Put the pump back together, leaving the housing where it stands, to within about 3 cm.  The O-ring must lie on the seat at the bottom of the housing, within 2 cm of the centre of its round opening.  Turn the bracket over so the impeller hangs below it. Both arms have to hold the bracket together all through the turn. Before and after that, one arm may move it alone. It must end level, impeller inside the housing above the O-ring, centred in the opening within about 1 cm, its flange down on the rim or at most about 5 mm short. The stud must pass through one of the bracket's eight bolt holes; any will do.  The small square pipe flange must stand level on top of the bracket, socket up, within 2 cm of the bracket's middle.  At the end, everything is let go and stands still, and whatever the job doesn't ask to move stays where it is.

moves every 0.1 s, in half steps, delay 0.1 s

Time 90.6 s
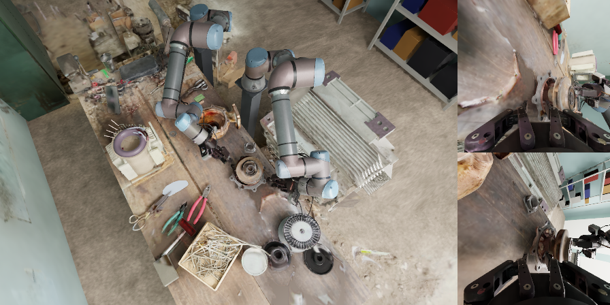C563 R502812395567566465558425470042 L551813369433565534442424530044

R504506499
R503504500
R503504500
hold
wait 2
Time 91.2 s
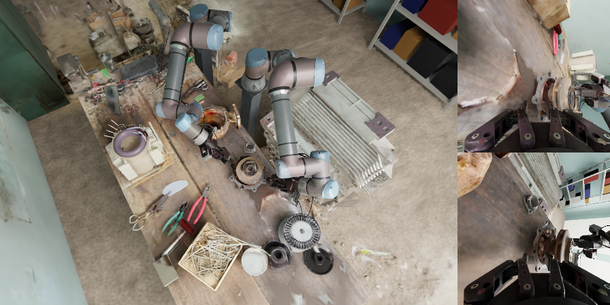C563 R502813395567566465558425470042 L551813369433565534442424530044

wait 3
R506506498 L492504506
R512512496 L486510508
R518518494 L480512513
R515514496 L482508509
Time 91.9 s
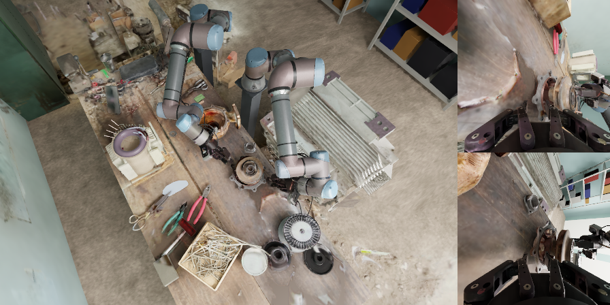C563 R503814395567566465558425470042 L551814370433565535442424530044

R516516495 L482508509
R516514495 L482510509
R517516492 L483510508
R517516492 L483510508
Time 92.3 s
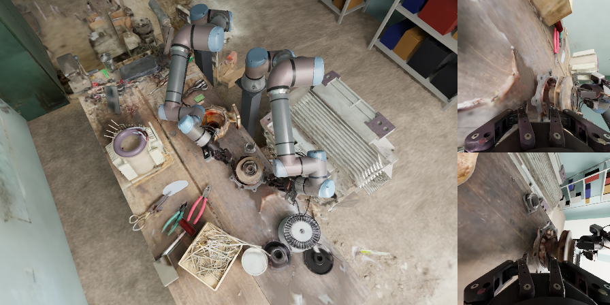C563 R505816394567566465558425470042 L549816371433565535442424530044

R512512493 L486508505
R511512494 L486508505
R511510494 L486508505
R511510494 L488506504
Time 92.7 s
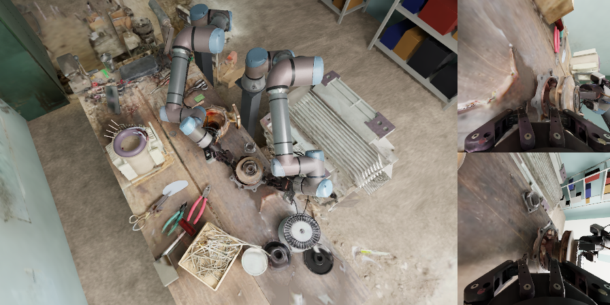C563 R507818393567566465558425470042 L547817372433565535442424530044

R511510494 L488506504
R511510494 L488506504
R509508495 L490506503
R509508495 L490504503
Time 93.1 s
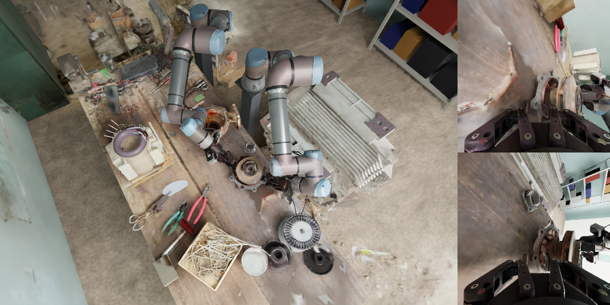C563 R508819392567566465558425470042 L546818373433565535442424530044

R508506497 L491504502
R506506498 L492502503
R506506498 L494502502
R506506498 L494502502
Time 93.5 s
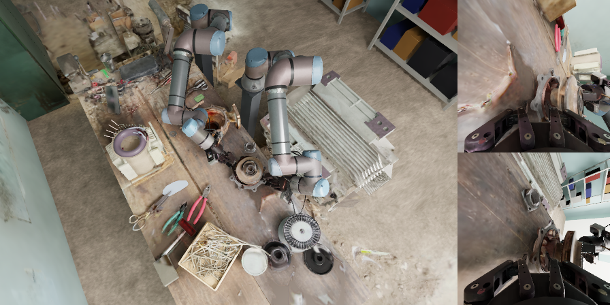C563 R509820392567566465558425470042 L545819373433565535442424530044

R505504496 L494502502
R505504496 L494502502
R505504496 L493502500
R505506496 L493502500
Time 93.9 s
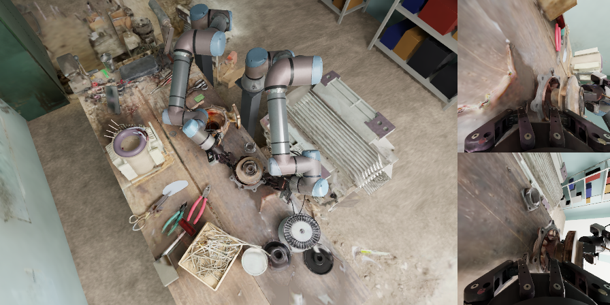C563 R510820392567566465558425470042 L544820374433565535442424530044

R506506498 L493502500
R506506498 L494502502
R506506498 L494502502
R505504496 L494500502
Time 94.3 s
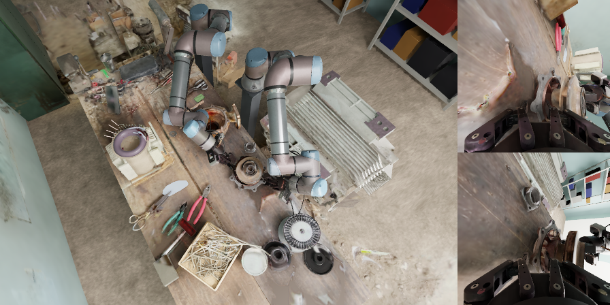C563 R510821391567566465558425470042 L544821374433565535442424530044

R503502498 L496498501
L497498500
R502500499500500500460 L497496500499500498460
R500500500500500500460 L499496498499500498460
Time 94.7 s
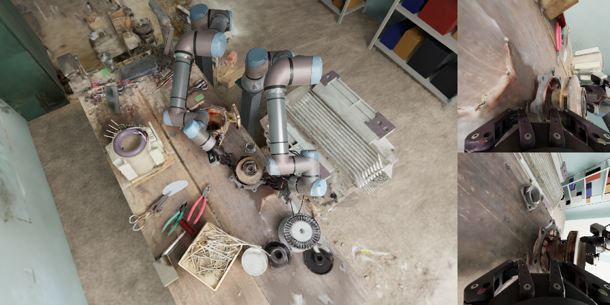C563 R511821391567566465558425470042 L543821374433565535442424530044

R500500500500500500460 L499496498500500500460
hold
R500500500500500500467 L500500500500500500466
R500500500500500500467 L500502500500500500468
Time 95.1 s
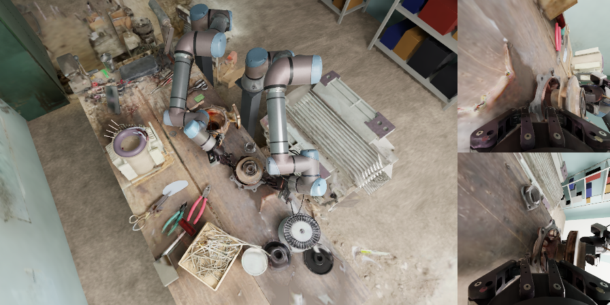C563 R511821391567566465558425470033 L543820374433566535442425530032

R500500500500500500467 L500502500500500500468
L500502500500500500468
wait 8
R500492500 L500494500
R500486500 L500486500
R500470500 L500472500
R501458502 L498458501
R504438505 L496440505
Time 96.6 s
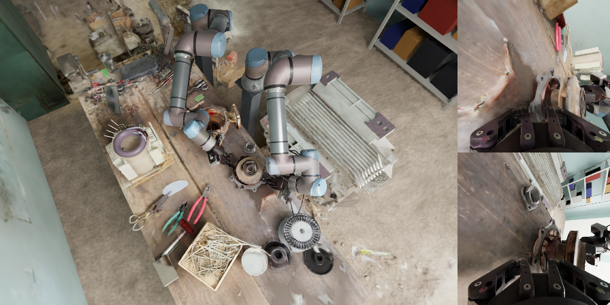C563 R511821391567566466558425469033 L543820374433566535442425530032

R503420508497502500490 L495422506498504501490
R506410518498508497490 L493412513500508503490
R509404528496512495490 L490406520501512504490
R511406537495514494490 L490408526502514506490
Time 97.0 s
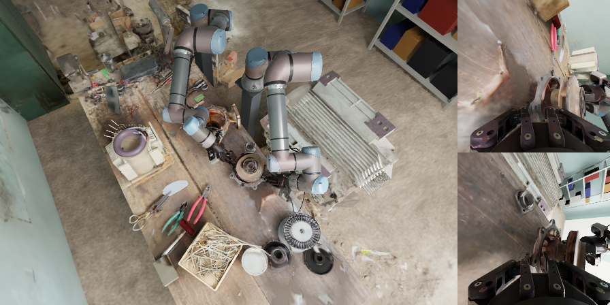C563 R511814392567566465558425468033 L543813375433565536442424530031

R511410544492516493490 L488412530502516506490
R512412551491518492490 L486416534502518506490
R513414556491520492490 L485418537502520506490
R516412561491520492490 L486418538505522506490
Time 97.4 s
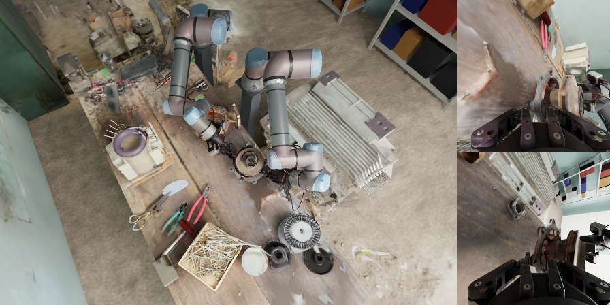C563 R511806397565564459553423465032 L542804378435564540446423534030

R516410563490520490490 L485418539505524506490
R518408567490522490490 L486416541505524506490
R518406569490522490490 L486412544506524508490
R518402572490524490490 L484408545506526508490
